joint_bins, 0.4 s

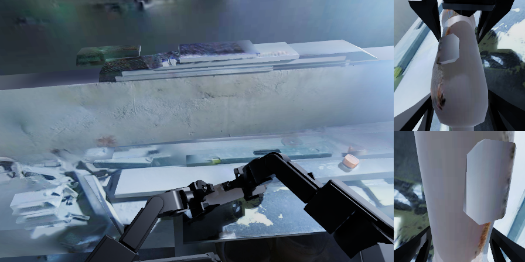R joints -48 34 48 -76 -2 67 36, 517 -213 72, 34 17 -92, 91 20 37, 69. L joints 32 -5 -37 69 -2 -43 -16, 492 -100 70, 36 -81 -47, -92 -21 -34, 63. Camera 20 -23 782, 76 -5 -65, -10 -99 -4

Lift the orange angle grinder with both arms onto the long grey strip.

116 130 119 123 85 145 169 71 134 129 139 147 155 115 87 56
